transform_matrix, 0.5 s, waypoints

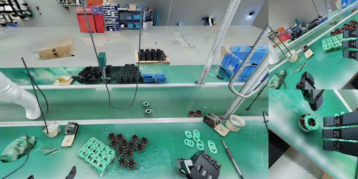R 301 -280 61, 23 24 -94, -13 97 21, 31, tips -113 -67 129, -101 -102 128, -78 -121 129, -54 -139 121. L 219 409 141, 89 29 -35, 30 -95 -3, 114, tips -111 41 144, -161 174 130, -136 197 130, -109 215 122. Base. Camera 41 2 816, 75 0 -66, 0 -100 0
right matrix: -0.965 -0.133 0.226 0.301 -0.077 0.968 0.240 -0.280 -0.250 0.214 -0.944 0.061; gripper: 0.031; thumb: -0.113 -0.067 0.129; index: -0.101 -0.102 0.128; middle: -0.078 -0.121 0.129; ring: -0.054 -0.139 0.121
left matrix: 0.346 0.303 0.888 0.219 0.082 -0.953 0.293 0.409 0.935 -0.029 -0.354 0.141; gripper: 0.114; thumb: -0.111 0.041 0.144; index: -0.161 0.174 0.130; middle: -0.136 0.197 0.130; ring: -0.109 0.215 0.122
base: 0.000 0.000 0.000

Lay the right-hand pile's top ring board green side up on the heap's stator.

right matrix: -0.966 -0.132 0.223 0.302 -0.078 0.968 0.238 -0.282 -0.248 0.213 -0.945 0.066; gripper: 0.058; thumb: -0.113 -0.060 0.135; index: -0.119 -0.125 0.135; middle: -0.096 -0.145 0.136; ring: -0.071 -0.163 0.128
left matrix: 0.347 0.303 0.888 0.219 0.082 -0.953 0.293 0.409 0.934 -0.029 -0.355 0.141; thumb: -0.112 0.041 0.144; middle: -0.135 0.196 0.130
